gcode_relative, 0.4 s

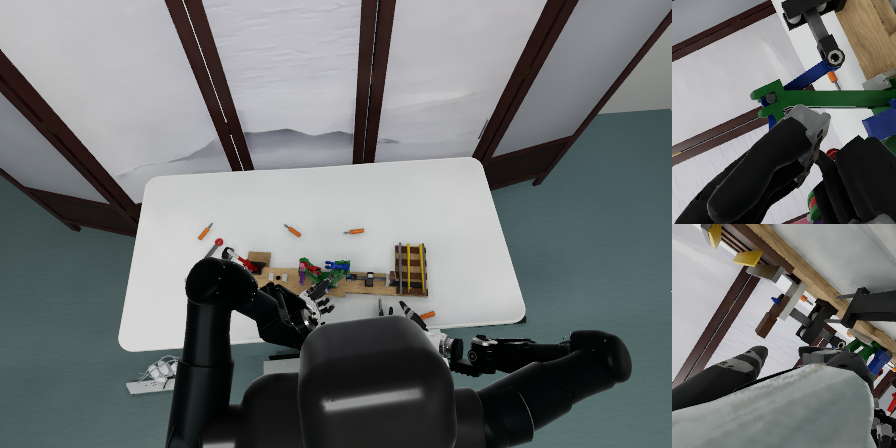R 293 -169 82, 96 14 -23, -25 79 -56, 25, tips -18 139 186, -14 180 189, -25 143 149, -46 148 144, -68 151 138. L 369 7 125, 87 -48 -10, 11 40 -91, 20, tips 44 121 189, 45 182 194, 49 130 149, 69 135 140, 89 138 130. Camera -7 12 1143, 47 -3 -88, -7 -100 0

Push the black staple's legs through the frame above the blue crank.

T1 G91 G1 X-3.3 Y5.4 Z-8.1 A8.5 B11.3 C-8.3 S21.2
T2 G91 G1 X0.0 Y0.0 Z0.0 A0.0 B0.0 C0.0 S26.8
